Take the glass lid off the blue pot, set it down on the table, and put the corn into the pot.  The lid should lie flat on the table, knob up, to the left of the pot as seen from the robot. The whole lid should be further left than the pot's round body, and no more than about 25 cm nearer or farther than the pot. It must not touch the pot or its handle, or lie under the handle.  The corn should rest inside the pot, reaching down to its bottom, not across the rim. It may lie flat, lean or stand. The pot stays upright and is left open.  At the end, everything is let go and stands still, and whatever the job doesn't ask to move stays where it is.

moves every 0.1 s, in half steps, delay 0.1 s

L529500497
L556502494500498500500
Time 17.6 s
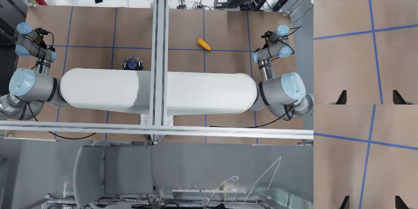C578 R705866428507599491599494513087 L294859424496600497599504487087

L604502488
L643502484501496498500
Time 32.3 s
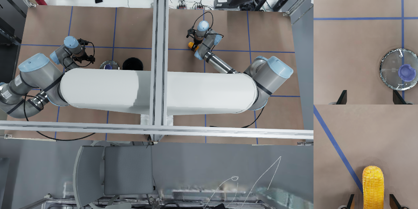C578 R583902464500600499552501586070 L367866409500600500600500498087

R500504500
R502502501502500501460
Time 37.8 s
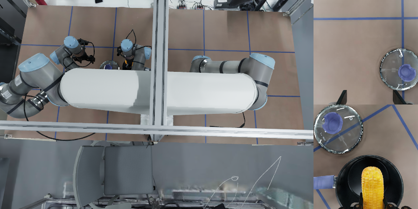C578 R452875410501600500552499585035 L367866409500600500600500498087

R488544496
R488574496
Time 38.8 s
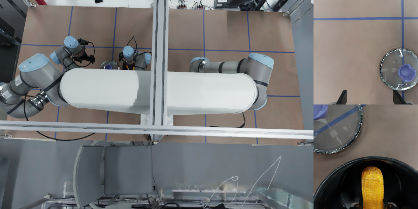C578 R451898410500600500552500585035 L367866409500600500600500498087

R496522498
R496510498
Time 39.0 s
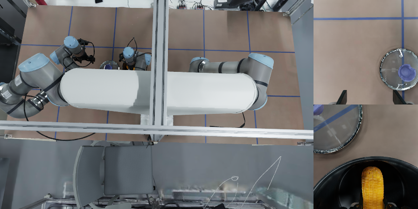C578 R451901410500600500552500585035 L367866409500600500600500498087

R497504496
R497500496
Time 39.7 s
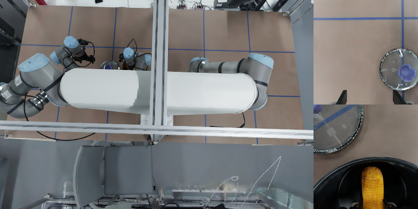C578 R451902410500600500552500585035 L367866409500600500600500498087

R500496500499500502519
R500474500499500502519
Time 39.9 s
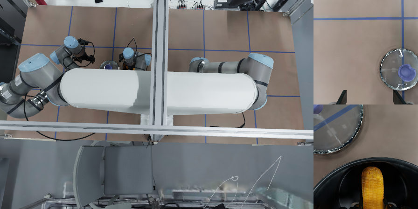C578 R451902409500600500552500585035 L367866409500600500600500498087

R502452501500500500519
R506414501500500500518
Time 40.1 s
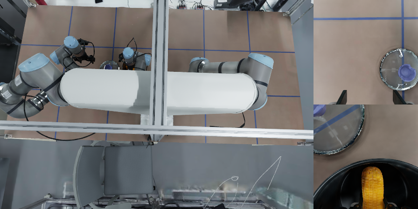C578 R450900409499600500552501586042 L367866409500600500600500498087

R510380503
R510352503
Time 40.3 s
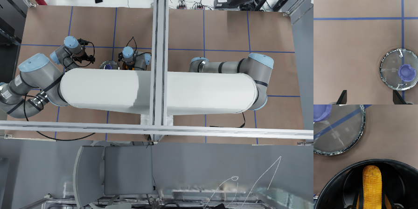C578 R450896409499600500552501586053 L367866409500600500600500498087

R510334503
R512338504
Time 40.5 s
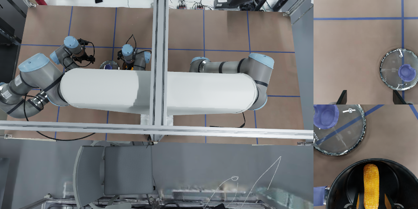C578 R450887409499600500552501586053 L367866409500600500600500498087

R512346504
R510386503
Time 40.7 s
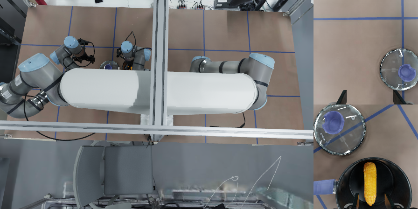C578 R450877409499600500552501586053 L367866409500600500600500498087

R505420503
R504454502
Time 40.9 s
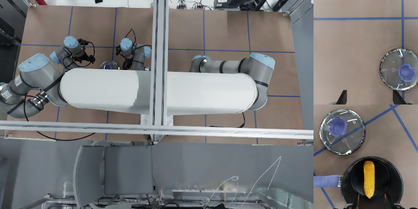C578 R451870409499600500552501586053 L367866409500600500600500498087

R504476502
R503488504
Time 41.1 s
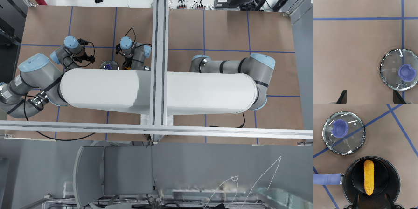C578 R451866409499600500552501586053 L367866409500600500600500498087

R503494504
hold
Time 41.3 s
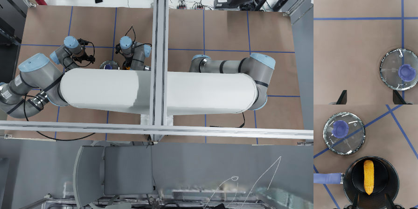C578 R451865409499600500552501586053 L367866409500600500600500498087

hold
hold
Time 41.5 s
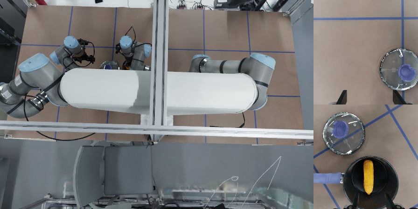C578 R451865409499600500552501586053 L367866409500600500600500498087

R500504500
R500504500
R500504500
R500504500
hold
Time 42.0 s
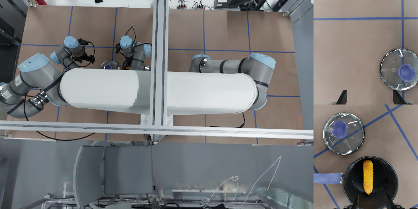C578 R451865410499600500552501586053 L367866409500600500600500498087

hold
hold
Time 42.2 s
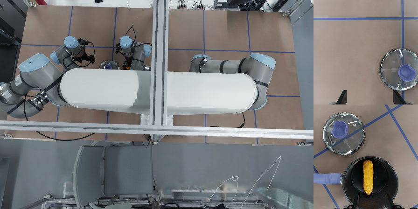C578 R451865410499600500552501586053 L367866409500600500600500498087

hold
hold
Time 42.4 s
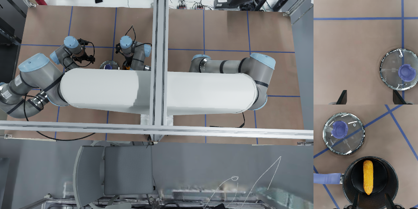C578 R451865410499600500552501586053 L367866409500600500600500498087

hold
hold
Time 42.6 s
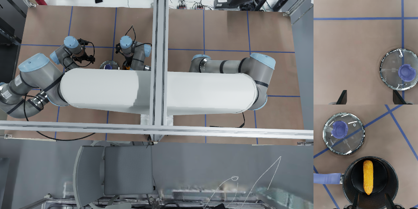C578 R451865410499600500552501586053 L367866409500600500600500498087

hold
hold
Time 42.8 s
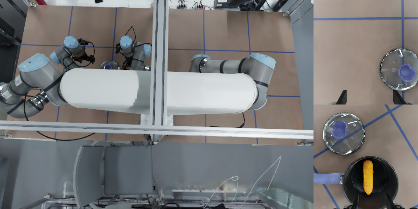C578 R451865410499600500552501586053 L367866409500600500600500498087

hold
hold
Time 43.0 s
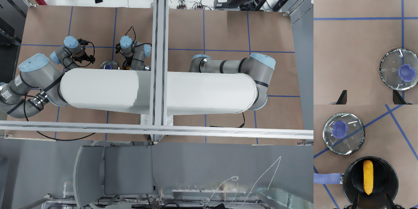C578 R451865410499600500552501586053 L367866409500600500600500498087

hold
hold
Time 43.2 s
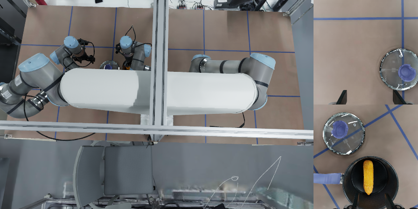C578 R451865410499600500552501586053 L367866409500600500600500498087

done
